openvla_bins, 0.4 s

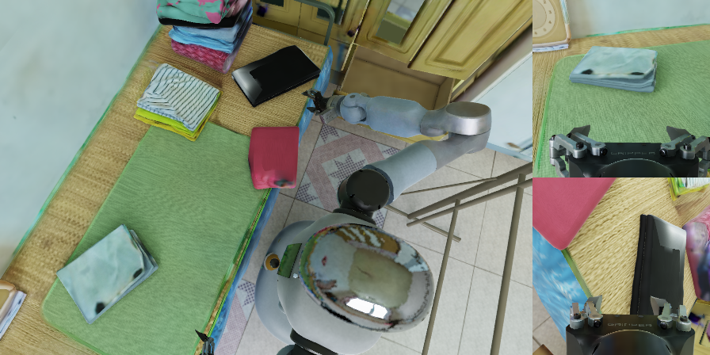R 166 -326 1297, -47 -30 83, -42 -75 -51, 68. L -255 516 941, -66 -28 70, 60 -76 26, 103. Camera 1233, 0 -30 -95

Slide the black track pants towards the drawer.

126 94 144 118 144 145 156 128 128 128 128 128 128 255
